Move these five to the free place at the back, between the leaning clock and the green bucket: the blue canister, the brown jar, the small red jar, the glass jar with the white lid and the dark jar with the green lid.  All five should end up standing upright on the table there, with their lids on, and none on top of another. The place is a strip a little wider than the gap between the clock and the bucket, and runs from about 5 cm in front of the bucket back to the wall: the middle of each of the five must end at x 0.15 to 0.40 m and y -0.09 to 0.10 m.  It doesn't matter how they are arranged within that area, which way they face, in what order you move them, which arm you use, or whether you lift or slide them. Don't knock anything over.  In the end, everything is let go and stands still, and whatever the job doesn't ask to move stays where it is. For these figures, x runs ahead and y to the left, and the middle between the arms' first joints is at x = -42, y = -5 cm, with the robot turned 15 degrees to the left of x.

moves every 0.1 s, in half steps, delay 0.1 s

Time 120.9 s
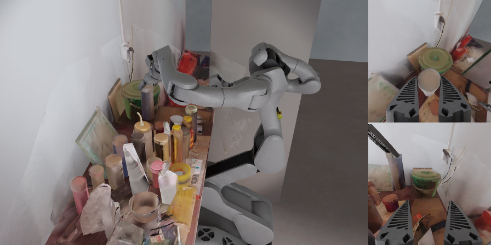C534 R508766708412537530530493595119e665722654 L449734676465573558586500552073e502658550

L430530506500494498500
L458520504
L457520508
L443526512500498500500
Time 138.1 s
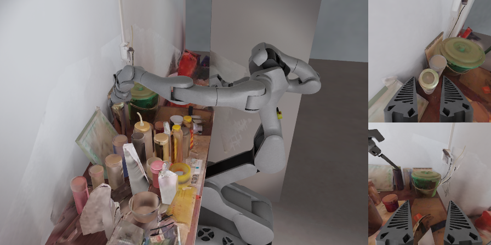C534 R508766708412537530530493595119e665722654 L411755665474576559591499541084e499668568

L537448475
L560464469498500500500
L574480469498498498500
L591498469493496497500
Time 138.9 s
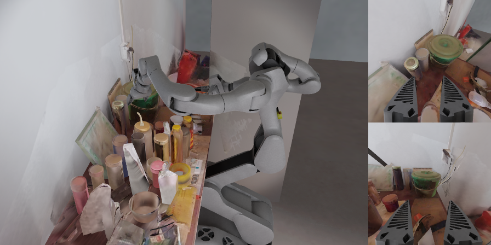C534 R508766708412537530530493595119e665722654 L440747656474580554589499545084e502667543

L590524479487494494500
L594520481487494494500
L596516480487492494500
L598508482489492495500e510462497
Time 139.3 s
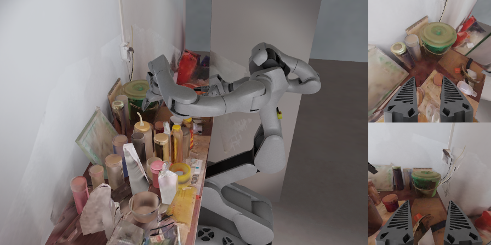C534 R508766708412537530530493595119e665722654 L460752652476586545587498550084e502667540

L601506484489492495500
L585498486490494497500
L573500488492496499500
L559502492496496499500e513454506
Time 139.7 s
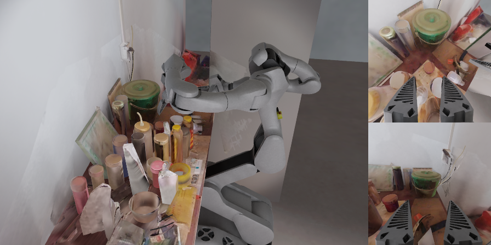C534 R508766708412537530530493595119e665722654 L479755649478590536584499554084e504661540

L551504493496496499500e515448508
L536490497
L532496497
L525506494e511468507
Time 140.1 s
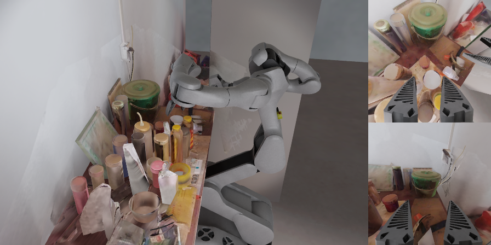C534 R508766708412537530530493595119e665722654 L489755647478591534583500556084e506654541

L522510495498500498500e514462510
L505494503
L503496504
hold
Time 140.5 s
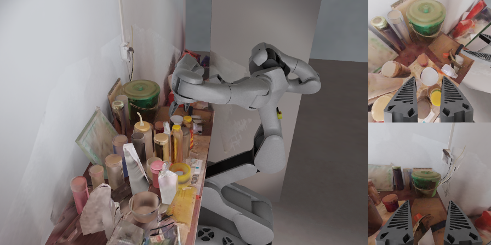C534 R508766708412537530530493595119e665722654 L492757646478592533583500556084e508650542

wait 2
L501522506502498498500
L499540508
L499540508
L501532506e501486520
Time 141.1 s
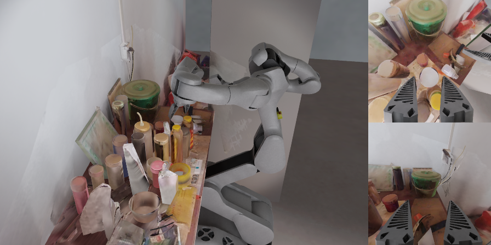C534 R508766708412537530530493595119e665722654 L492761647478592533582499557084e507652543

L497528507e505476522
L487512510
L491512507
L494510503
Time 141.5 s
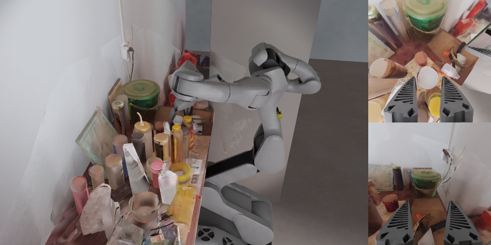C534 R508766708412537530530493595119e665722654 L492766648479592533582499557084e506650547

L496512503e506482513
L496512503e506478515
L489502508
L491506505
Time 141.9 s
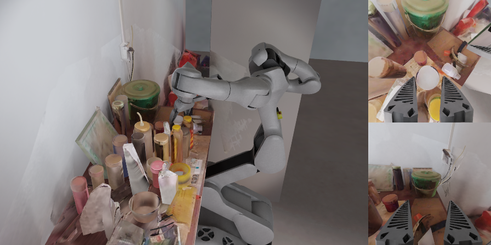C534 R508766708412537530530493595119e665722654 L493769648479592533582498557084e507648549

L493510505
L496508503e503490510
L496504503502500500495e505488507
L493496505502500502495
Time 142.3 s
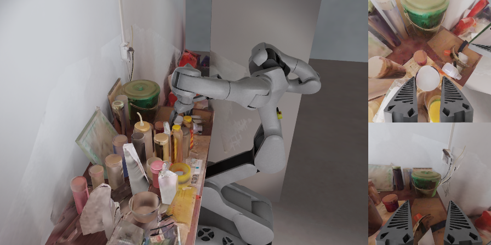C534 R508766708412537530530493595119e665722654 L492771649480592533582498557084e507648550

L494498503500500502490
L496498501500500502490
L496498501500500502490
L496498501500500502490
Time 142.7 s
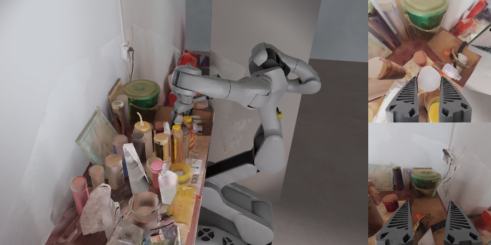C534 R508766708412537530530493595119e665722654 L492770649479592534582498557075e507647550

L496500501500500502495
L498500500500500500495
L500500500500500500495
L500500500500500500505
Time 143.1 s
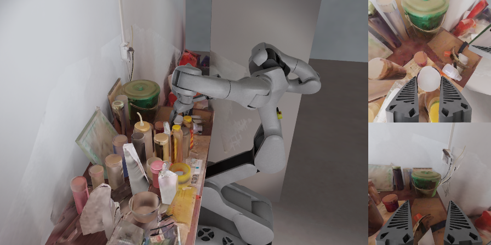C534 R508766708412537530530493595119e665722654 L492770649479592534582498557075e507647550

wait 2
L500484500
L500468502
L504452512
L503444518
L498426531
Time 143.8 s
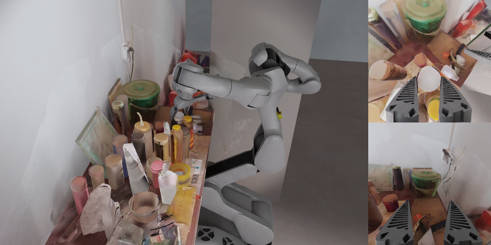C534 R508766708412537530530493595119e665722654 L492764650479592534582498557075e509643551

L494412541
L477404550
L463404550
L449428542
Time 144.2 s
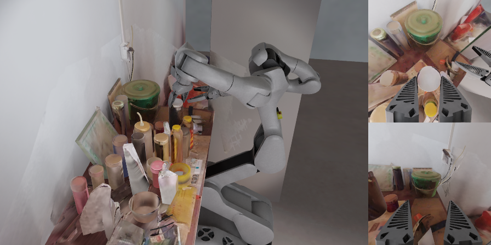C534 R508766708412537530530493595119e665722654 L489746659479592534582498557075e514635556

L444454530
L443466524
L464478517
L461494512
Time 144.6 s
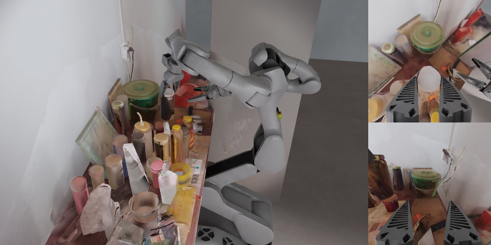C534 R508766708412537530530493595119e665722654 L478736664478592534582499557075e515633563

L445504510
L431504510
L459506508
L461516508
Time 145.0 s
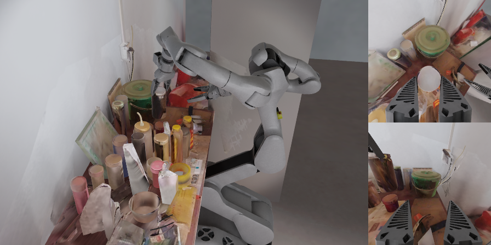C534 R508766708412537530530493595119e665722654 L467736666478592534582499557075e513636568

L447522508
L436528505
L464522505
L466530505
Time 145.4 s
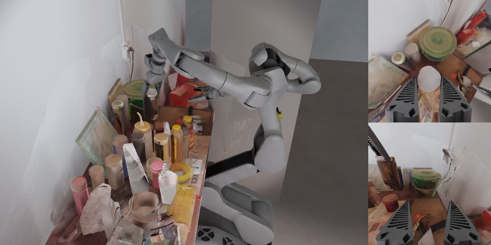C534 R508766708412537530530493595119e665722654 L455739667478591534582499557075e511641573

L454538506
L446546504
L471534506
L475538508
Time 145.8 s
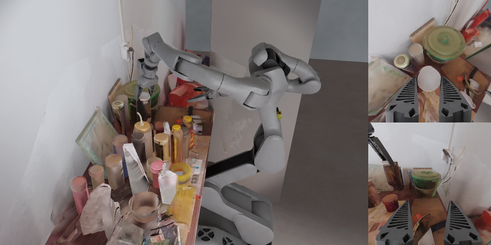C534 R508766708412537530530493595119e665722654 L446745667478592534582499557075e509647579

L465552507e502526544
L458562504e503534552
L475532512
L486536512
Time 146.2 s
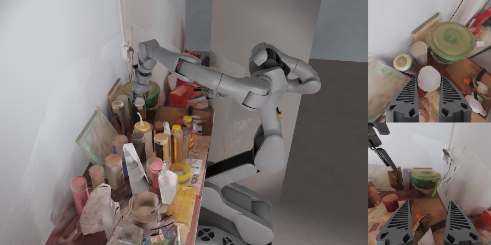C534 R508766708412537530530493595119e665722654 L438754668478592533582499557075e509652586

L485546506
L485550506
L495530507
L499526504
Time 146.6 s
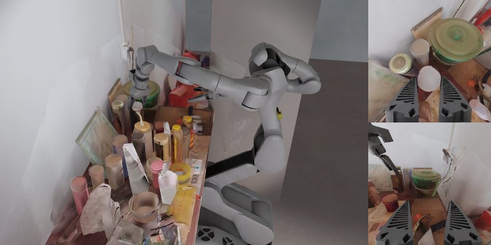C534 R508766708412537530530493595119e665722654 L435761669478592533582499557075e508657590

L496526503
L498528502
L501524504
L500516502
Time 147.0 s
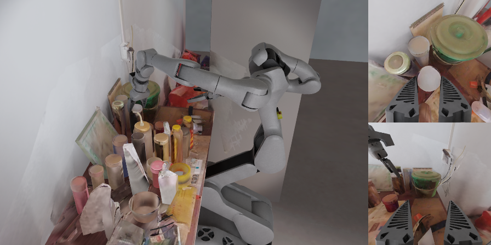C534 R508766708412537530530493595119e665722654 L434765669478592534582498557075e508660591

L498514500
L498514500
L500516500
L502516500
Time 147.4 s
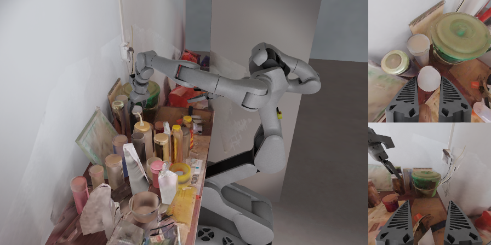C534 R508766708412537530530493595119e665722654 L434768669478592534582499557075e508661591

L502516500
L502512500
L502508500
L500506500
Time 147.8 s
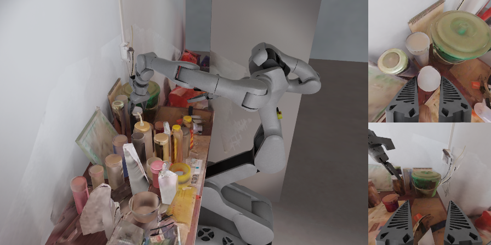C534 R508766708412537530530493595119e665722654 L434769669478592534582498557075e507662591

L500506500
L502504500
hold
hold
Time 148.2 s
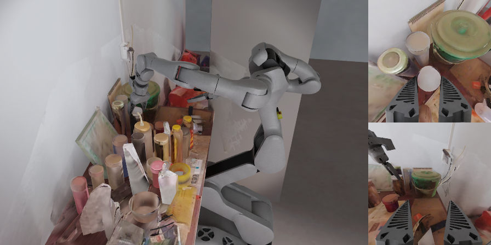C534 R508766708412537530530493595119e665722654 L434770669478592534582499557075e507662591

hold
hold
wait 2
L500500502500500500514
L500500502500500500511
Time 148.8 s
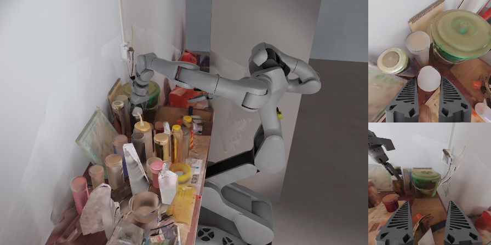C534 R508766708412537530530493595119e665722654 L434770669478592534582499557077e507662591

L500500502500500500506
hold
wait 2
L503482495
L507464491
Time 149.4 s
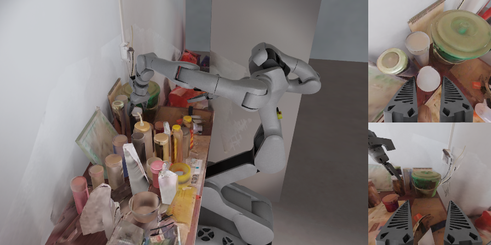C534 R508766708412537530530493595119e665722654 L434770670478592534582498557085e507662590

L512452470
L517452451498502500500
L522466430492514499500
L527480421488526498500
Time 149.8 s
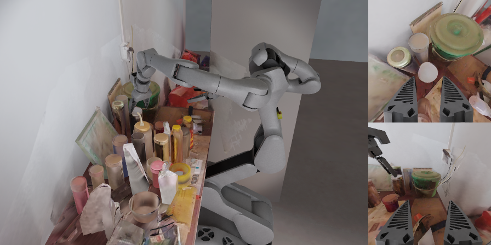C534 R508766708412537530530493595119e665722654 L438763664480592533584498555085e506656582

L524488428485530496500
L520488441485528496500
L519488447484530498500
L519488449484532498500
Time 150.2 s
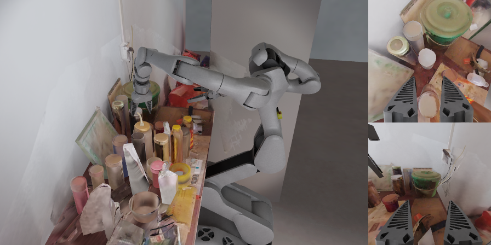C534 R508766708412537530530493595119e665722654 L444761650490596527593499537085e507650577

L521482451483534496500
L521480451483534496500
L519480451486530498500
L519482449488528500500
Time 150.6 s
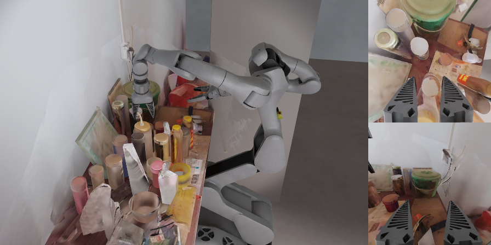C534 R508766708412537530530493595119e665722654 L449759640499598517599499514085e510645578

L516488455492520499500
L511496462494512501500
L503498477496506501500
L497496490
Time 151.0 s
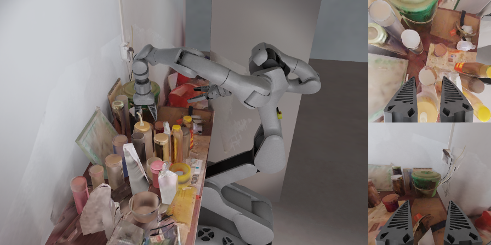C534 R508766708412537530530493595119e665722654 L452758632502599512600498502085e511642576

L493496495
L493498495
L493498495
L495498497
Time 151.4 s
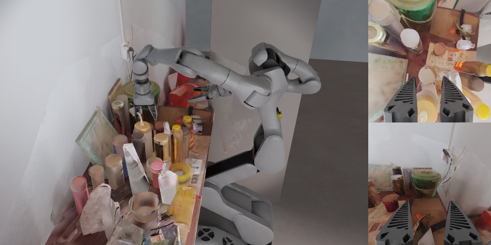C534 R508766708412537530530493595119e665722654 L452758631502599512600498502085e511642575

hold
hold
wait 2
L498520500500502502500
L498538500
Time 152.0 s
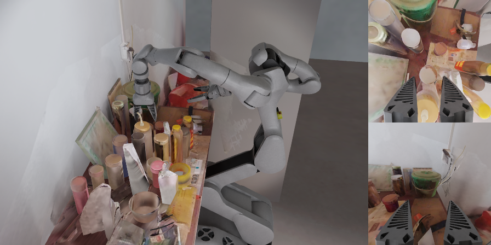C534 R508766708412537530530493595119e665722654 L451758631501599512600499501085e511642575

L502542500
L504536501
L504532501
L504528501
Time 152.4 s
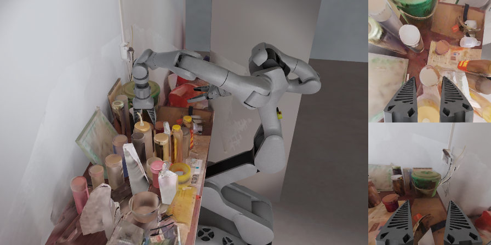C534 R508766708412537530530493595119e665722654 L451764631500599512600500500085e509644575

L505524503
L507516503
L507514503
L505516503
